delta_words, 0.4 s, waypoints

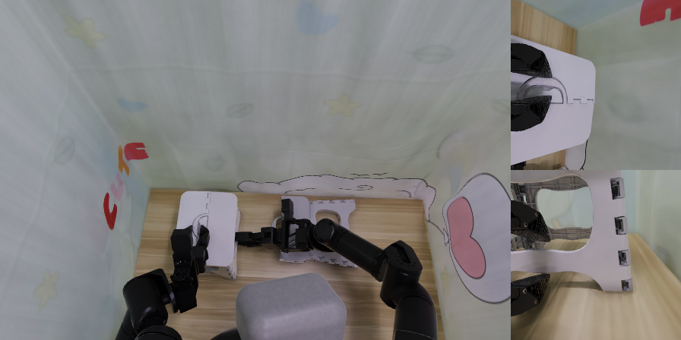R -86 1230 322, -92 40 5, 40 92 -2, 46. L -184 1050 311, -2 60 80, 100 -1 4, 24. Camera 1276, -1 90 43, 100 1 0

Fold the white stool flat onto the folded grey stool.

R right 7 near 3 tipright 1 open 2 L right 8 down 3 near 56 tipaway 4 tipright 5 close 1
